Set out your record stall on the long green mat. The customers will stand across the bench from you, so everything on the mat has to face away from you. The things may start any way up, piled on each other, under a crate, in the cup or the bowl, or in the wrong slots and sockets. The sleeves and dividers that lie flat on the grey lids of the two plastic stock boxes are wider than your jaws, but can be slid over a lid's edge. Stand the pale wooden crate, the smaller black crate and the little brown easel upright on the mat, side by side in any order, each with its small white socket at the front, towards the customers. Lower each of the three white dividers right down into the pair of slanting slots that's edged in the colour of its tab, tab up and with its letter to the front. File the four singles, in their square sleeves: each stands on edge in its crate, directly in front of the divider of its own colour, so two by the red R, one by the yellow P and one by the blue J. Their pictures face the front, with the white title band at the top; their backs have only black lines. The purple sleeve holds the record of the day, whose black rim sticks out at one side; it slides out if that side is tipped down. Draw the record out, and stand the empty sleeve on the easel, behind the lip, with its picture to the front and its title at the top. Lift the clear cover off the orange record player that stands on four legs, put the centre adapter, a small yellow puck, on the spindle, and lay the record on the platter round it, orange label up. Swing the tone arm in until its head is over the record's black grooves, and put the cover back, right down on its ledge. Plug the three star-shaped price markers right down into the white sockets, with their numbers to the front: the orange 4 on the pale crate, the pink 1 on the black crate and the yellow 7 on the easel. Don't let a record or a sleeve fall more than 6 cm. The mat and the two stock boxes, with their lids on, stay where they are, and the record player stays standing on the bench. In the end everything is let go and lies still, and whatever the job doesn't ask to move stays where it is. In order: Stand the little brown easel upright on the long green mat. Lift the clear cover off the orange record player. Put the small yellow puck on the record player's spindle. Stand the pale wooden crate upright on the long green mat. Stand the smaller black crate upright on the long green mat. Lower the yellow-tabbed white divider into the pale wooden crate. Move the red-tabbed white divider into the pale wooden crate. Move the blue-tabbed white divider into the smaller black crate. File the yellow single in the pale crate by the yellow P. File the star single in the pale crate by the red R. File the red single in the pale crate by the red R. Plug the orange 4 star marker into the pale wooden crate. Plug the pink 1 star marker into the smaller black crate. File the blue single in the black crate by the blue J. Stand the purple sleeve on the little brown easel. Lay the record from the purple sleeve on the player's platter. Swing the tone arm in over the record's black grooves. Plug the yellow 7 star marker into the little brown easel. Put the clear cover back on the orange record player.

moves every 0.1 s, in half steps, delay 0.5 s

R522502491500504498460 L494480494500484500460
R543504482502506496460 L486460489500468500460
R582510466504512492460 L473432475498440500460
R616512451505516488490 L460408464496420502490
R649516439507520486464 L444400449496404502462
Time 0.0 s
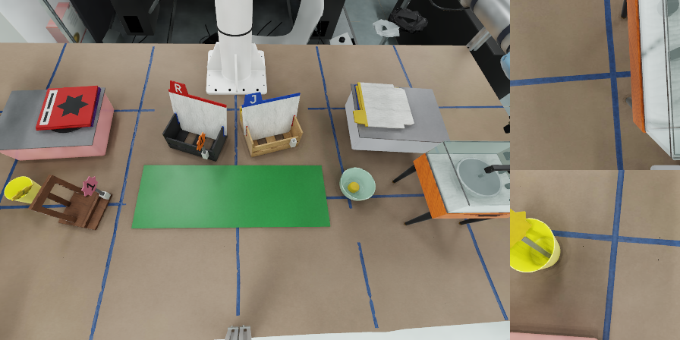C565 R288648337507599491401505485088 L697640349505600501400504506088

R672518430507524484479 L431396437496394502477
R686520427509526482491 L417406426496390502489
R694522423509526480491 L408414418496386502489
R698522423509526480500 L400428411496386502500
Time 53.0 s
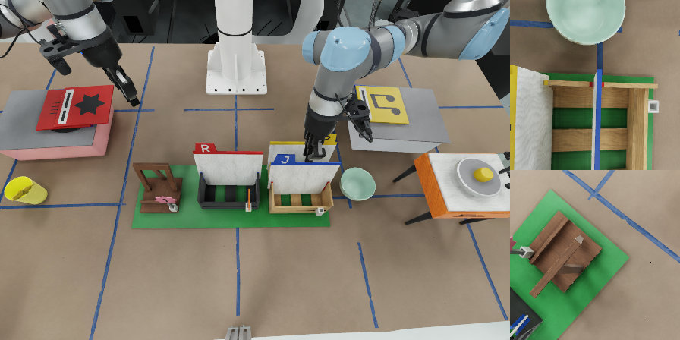C565 R427629355510598485438517577027 L540647327500598481502481402023

R689576437498562498500
R665572446498554498500
R642566455498548498500
R612554465498538498500
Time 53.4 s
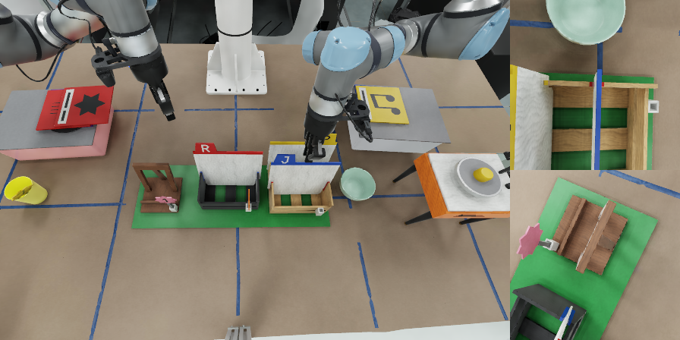C565 R451633347506598483462519590027 L540647327500598481502481402023

R589546472498530498500
R559532481500520498500
R537520488500512500500
R520512493500506500500
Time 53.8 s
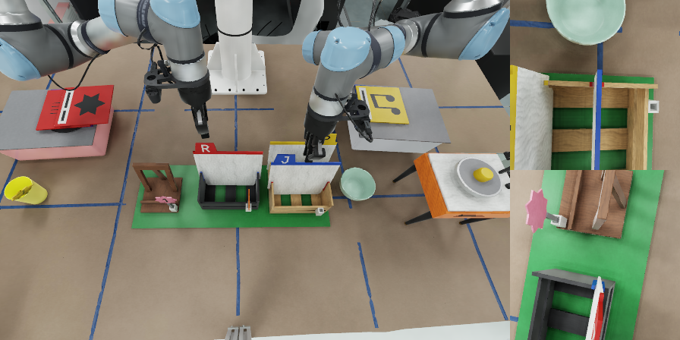C565 R473641340503598481485519597027 L540647328500598481502481402023

R510506496
R506504498
R504502500
hold
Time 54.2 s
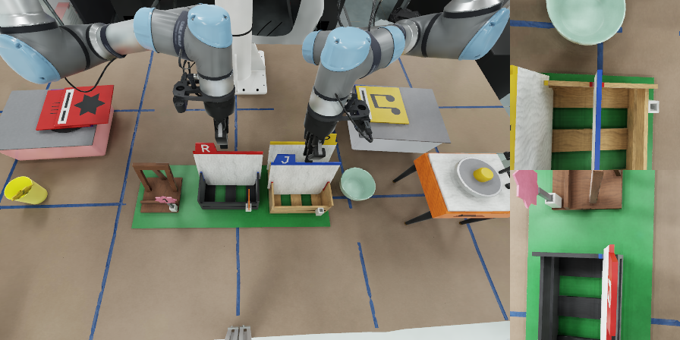C565 R483646336501598480497520598027 L540647328500598481502481402023

hold
hold
hold
hold
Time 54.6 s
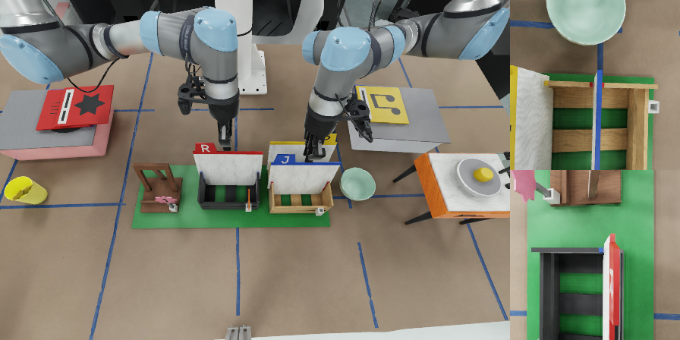C565 R484647336501598480498520598027 L540647328500598481502481402023

R498516496 L500516496
R498532492 L500532494
R499550488 L500550490
R497566486 L503564488
R497564488 L503564488
R497560488 L503558488
R496544492 L502542492
R496530494 L502528494
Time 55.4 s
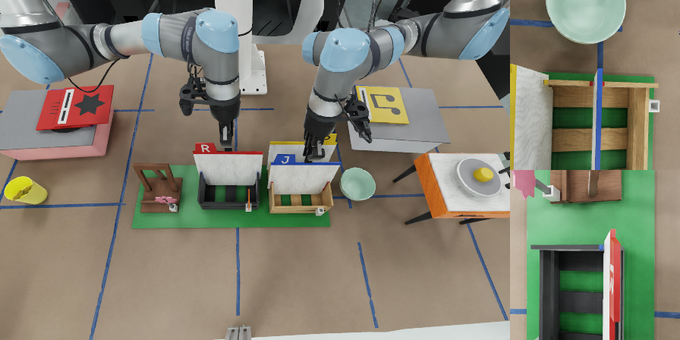C565 R484649336501598480498520598027 L540649327500598481502481402023

R496516498502502500474 L502516498500500500478
R496508500502502500474 L502506498500500500478
R496502500502502500474 L502502500500500500478
hold
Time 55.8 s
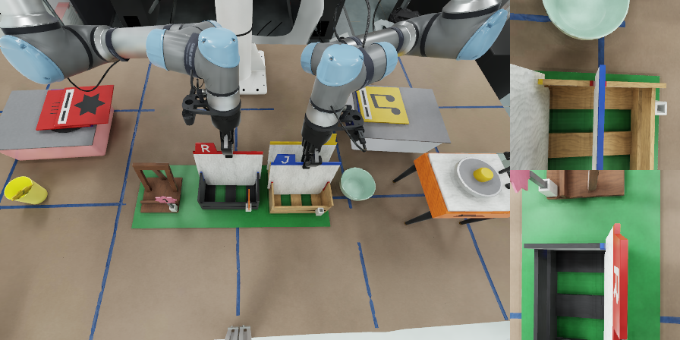C565 R485656334501598480498520598027 L540656326500598481502481402023

R498496500500500500487 L500502500500500498492
R498496498500500500495
R498496498500500500495
R498496498
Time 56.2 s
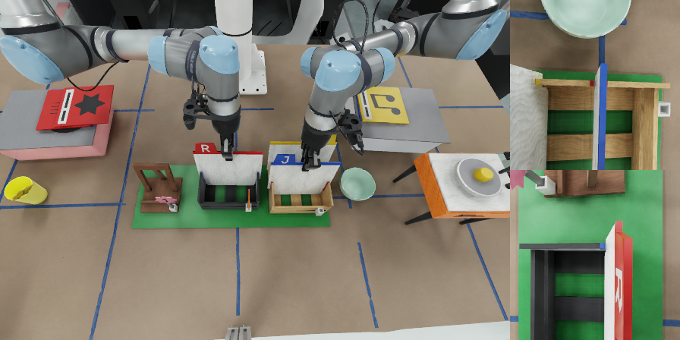C565 R484658334501598480498520598013 L540657326500598481502481402009

R498496498
R498496498
hold
hold
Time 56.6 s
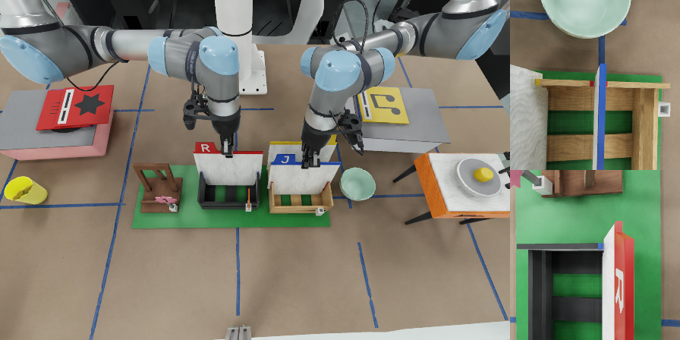C565 R484658334501598481499519598005 L540657326500598481502481402005

hold
hold
hold
hold
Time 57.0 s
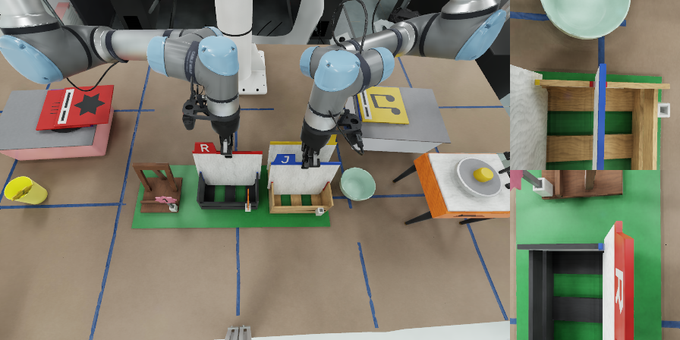C565 R484658334501598481499519598005 L540657326501598481502481402005

R500492502 L500492502
R500484504 L500482502
R500468506 L500466506
R500454508 L500452508
R501440512 L500436508
R503428514 L500426510
R503416516 L499414512
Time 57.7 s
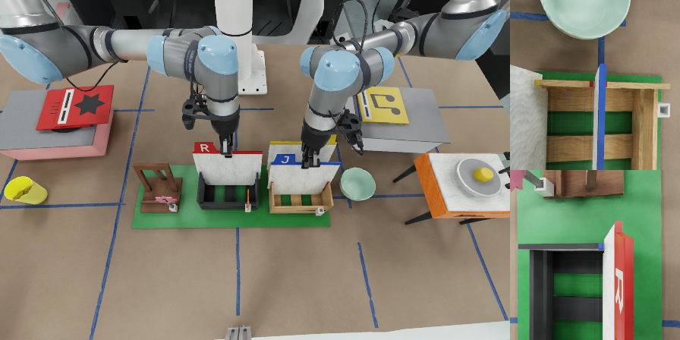C565 R484657334501598481499519598005 L540657326501598481502481402005

R503408516 L499404514
R503390520 L499390516
R501376522 L499376518
R481374517 L481390517
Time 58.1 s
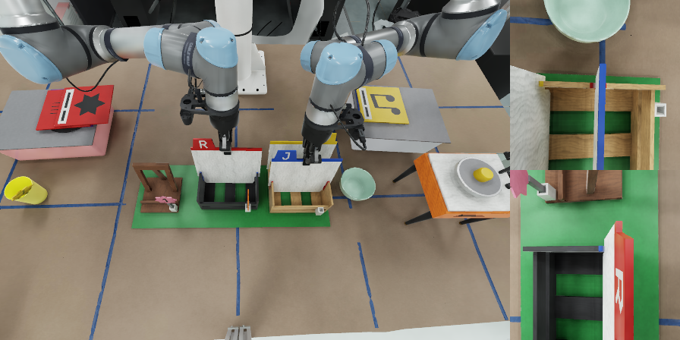C565 R483652335501598481499519598005 L540652327501598481502481402005

R461376510 L463404518
R420382498 L423434518
R386388489 L389458519
R353400481 L349478521
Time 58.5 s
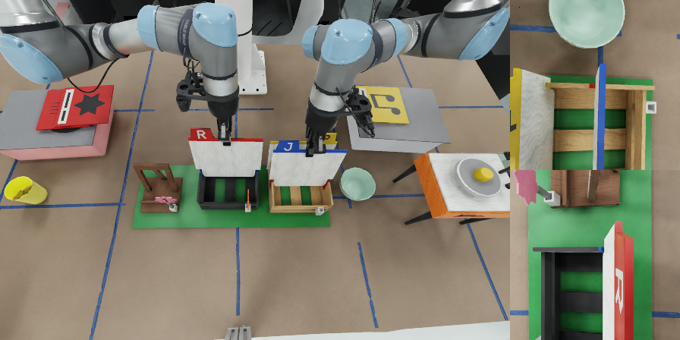C565 R484641337501598481499519598005 L540640329501598481502481402005

R327412476 L321492524
R311430473 L303498525502500500496
R303446471 L291500526
R313468471 L295502526
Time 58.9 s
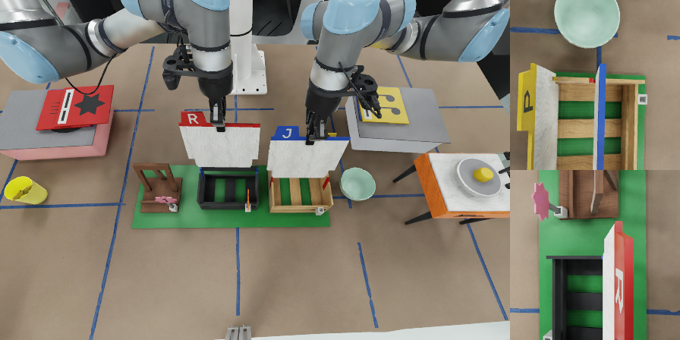C565 R478626337501598481498519598005 L535630331501598481502481402005

R327484474 L303502525502502500496
R359496479 L331508520
R389504485 L357514515
R426504490 L399528509
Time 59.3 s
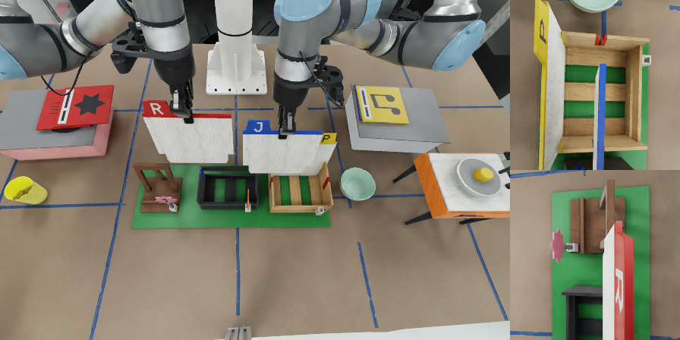C565 R457616334501598481498519598005 L513629334501598481502481402005

R456504494 L432538501
R476502497 L460534498
R490500498 L478524497
R496500500 L488514497
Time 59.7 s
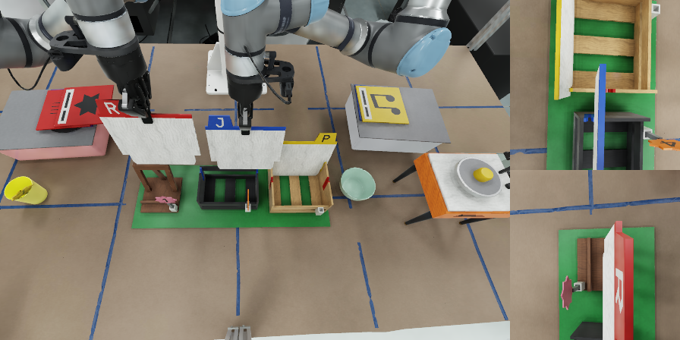C565 R437614331501598481499519598005 L491630337501598482501482402005

L494506500
L496502500
hold
hold
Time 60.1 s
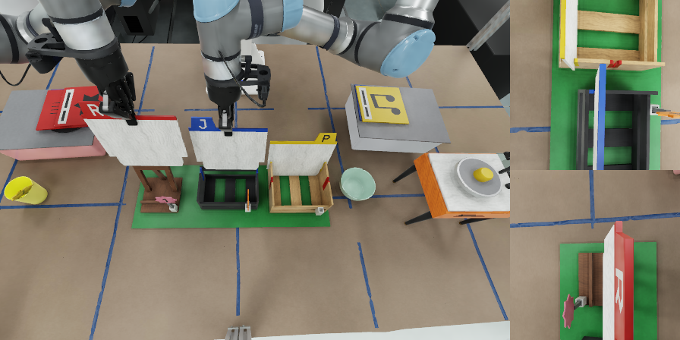C565 R432614330501598481499519598005 L484634337501598482501482402005

hold
L496512496502500502496
L494524494
L496536492
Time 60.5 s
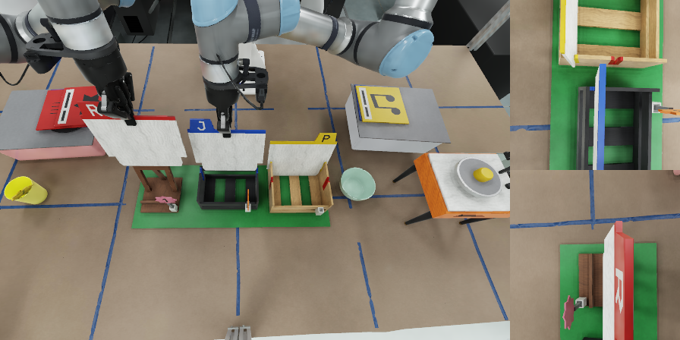C565 R432614330501598481499519598005 L483635337501598482501482402005

L498544490
L502550492
L502550492
L504544494
L504536494
L504528496
L504524496
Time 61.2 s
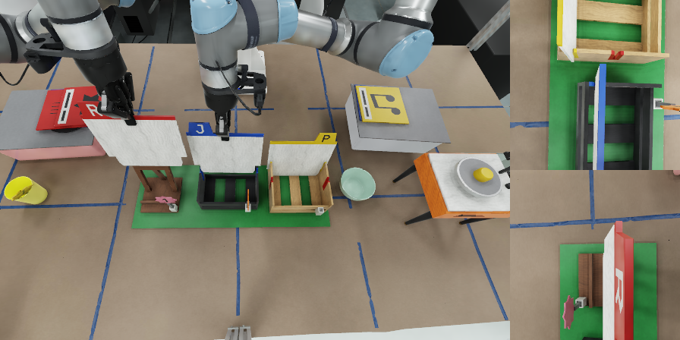C565 R432614330501598481499519598005 L482639336500598483501483402005

L504520496
L504520496
L504520496
L506520498
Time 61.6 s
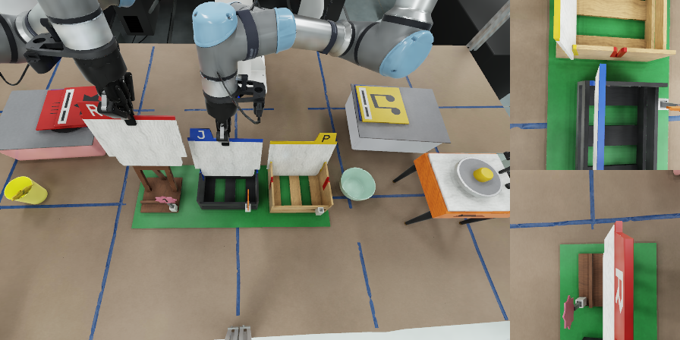C565 R432614330501598481499519598005 L482643335500598483501483402005

L506520498
L506520498
L504516498
L504512498
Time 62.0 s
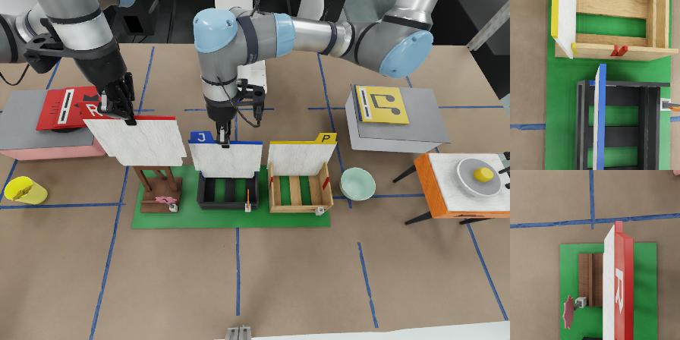C565 R432614330501598481499519598005 L482645334500598483501483402005

L504508498
L504506500
L504504500
L504504500
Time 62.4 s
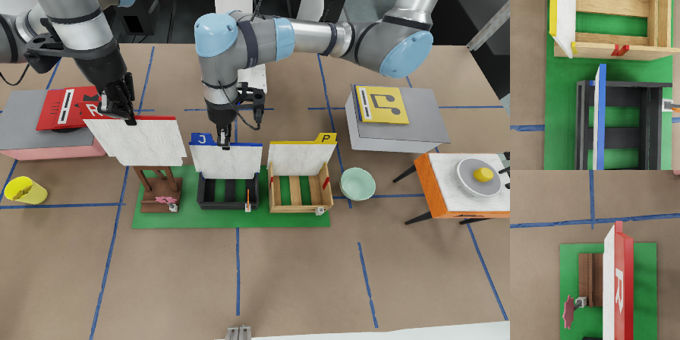C565 R432614330501598481499519598005 L482647334500598483501483402005

L504502500
hold
hold
hold
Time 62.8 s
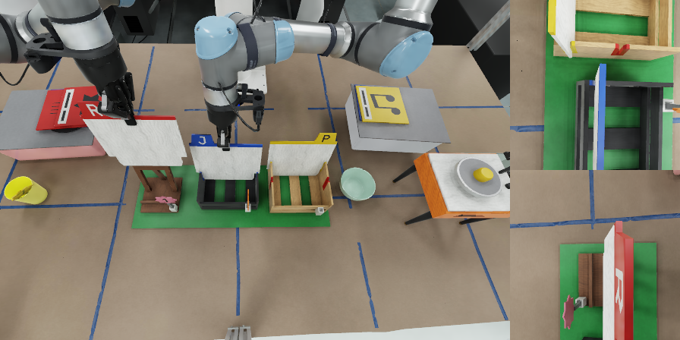C565 R432614330501598481499519598005 L482648334500599483501483402005

L500514498
L500528494
L498540492
L498550490
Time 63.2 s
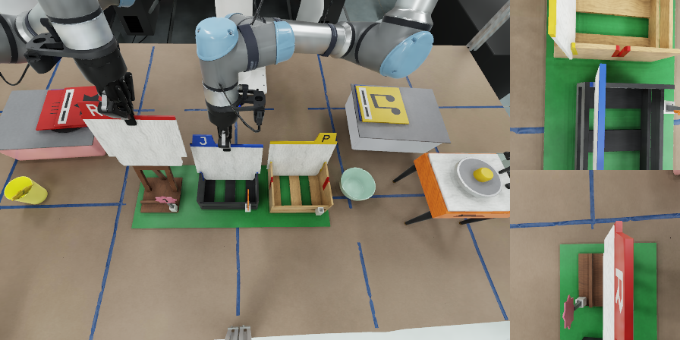C565 R432614330501598481499519598005 L482649334500599483501483401005

L498544490
L498538492
L498526494
L498516496
L500510498
L500504500
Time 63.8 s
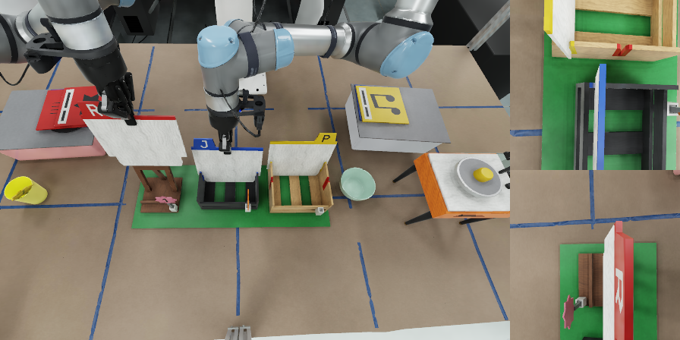C565 R432614330501598481499519598005 L482653333500599483501483401005

hold
hold
hold
hold
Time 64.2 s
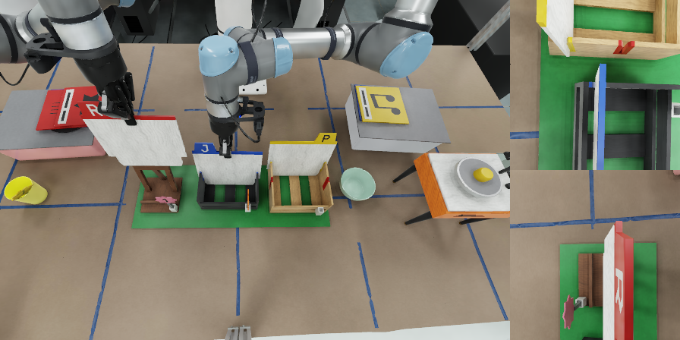C565 R432614330501598481499519598005 L482656332500599483501483401005

L500498500502500500518
L500498500502500500518
L500496500502500500518
L500496500502500500518
L500472502500500500507
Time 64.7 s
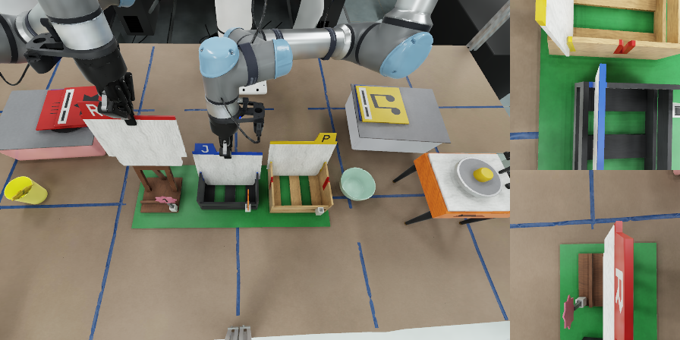C565 R432614330501598481499519598005 L482657332500599483501483401005

L498448504
R526504499 L515436515500504500526
R554508501 L529430523500510500526
R602514501 L574446540500522500526
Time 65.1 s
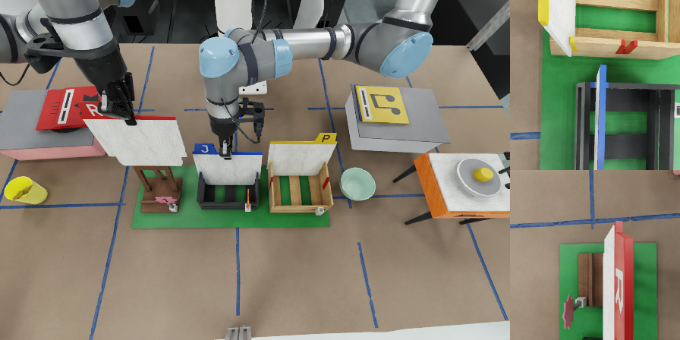C565 R432614330501598481499519598005 L482657333500599484501484401023

R644518501 L614466553500534498526
R680524501 L655482567500546498513
R704526502 L683492577500554498500
R718528502502498500496 L700496584500558498500
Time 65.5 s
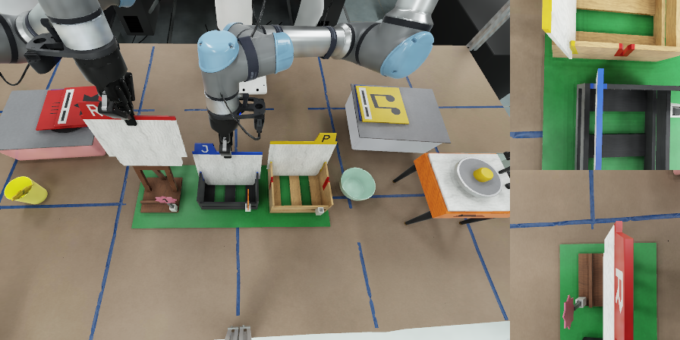C565 R433615330501598481499519598005 L483651334500599484500484401023

R726530505 L710498588500562500500
R730530505 L714500590500562500500
R732530505 L714500590500564500500
R732530505 L714500592500564500500
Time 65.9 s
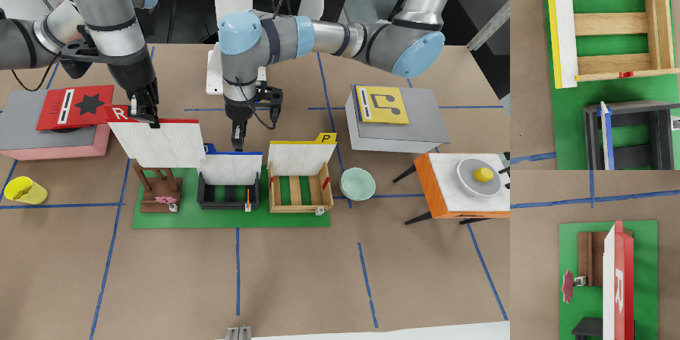C565 R450617330501598481499519598005 L497647340498599485486484402049

R734530505 L714500592500564498500
R734530505502500500496 L714500592500564498500
R734530505 L716500592500564498500
R730528505 L716502592500564498500
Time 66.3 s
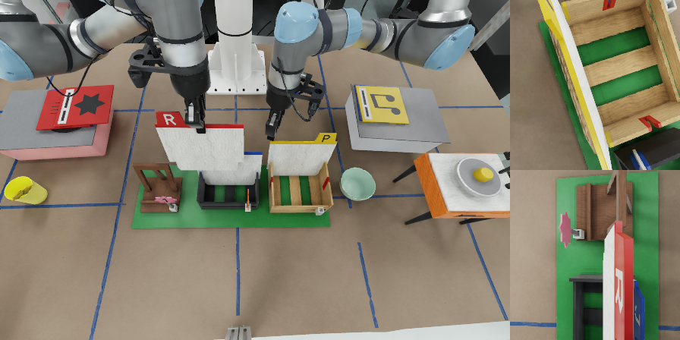C565 R477621330501598482498518598005 L522648351495599486461485409049

R726528505 L714502592502564500500
R700532504 L714504592502564500500
R674534502 L714504592502564500500
R626542498 L714506592500564498500
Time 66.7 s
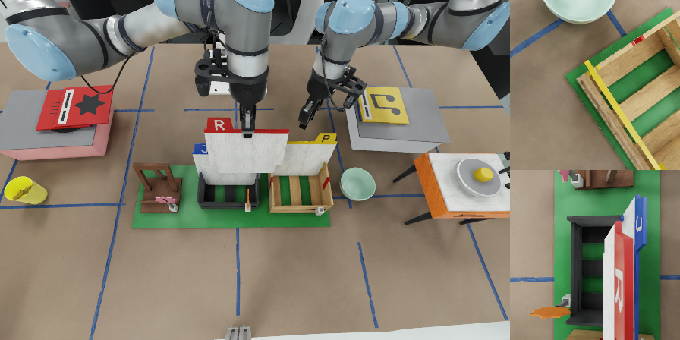C565 R505625330500598482498518598005 L548648361492599488439486422049

R588548496 L714506594500564498500
R552540496 L714510594500564498500
R530528497 L714512594500564498500
R516514499 L712516592500564500500
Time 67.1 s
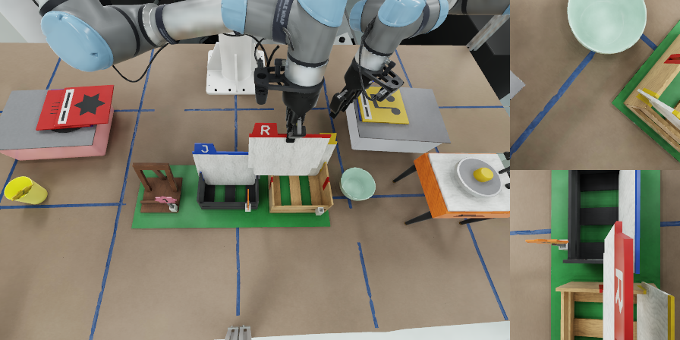C565 R530629330500599483498517598005 L574649372490599491420487441049

R508506500 L712522592502562500500
R506500500 L692524583502558500500
R504498500 L675526576502552498500
R504498500 L637524561500540498500
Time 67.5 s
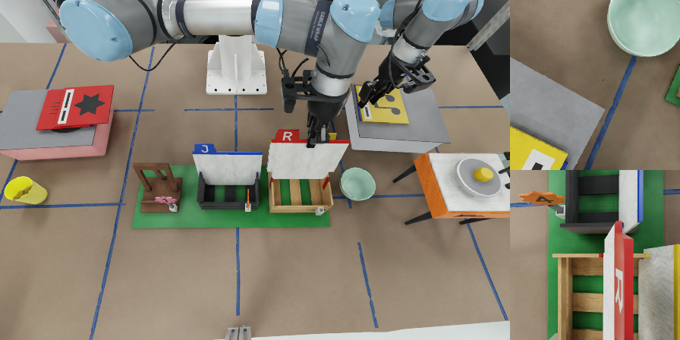C565 R540635330500599483498517598005 L599650383488599495407487464049

L608522547500532498500
L571516531500520500500
L543510520500512500500
L523506511500506500500
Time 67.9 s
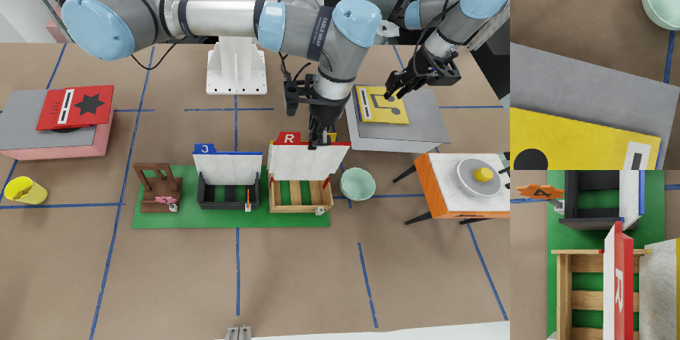C565 R541636330500599483498517598005 L624653393488599498401488489049

L514502507
L508502504
L504500502
hold
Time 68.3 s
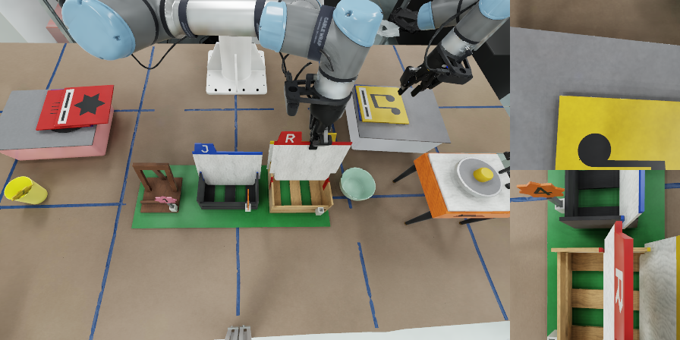C565 R542636330501598483498517598005 L636655398488599500401488501049

hold
hold
hold
R500512498 L502518500
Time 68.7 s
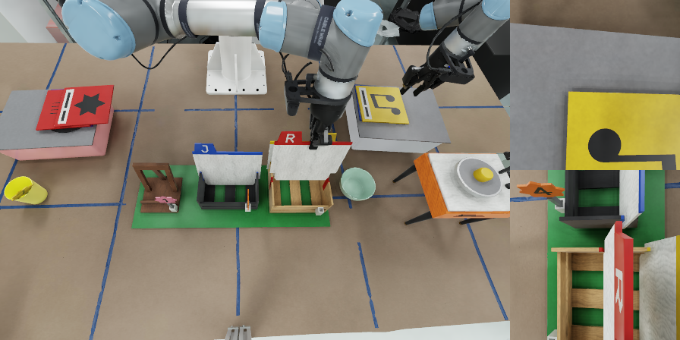C565 R542635330501598483498517598005 L637655399488599500401488502049

R500526496502500500496 L502536500
R500538494 L504558500
R500548494 L506574500
R498552494 L504572498
R496554492 L502564498
R496546494 L500552498
R496538494 L498542498
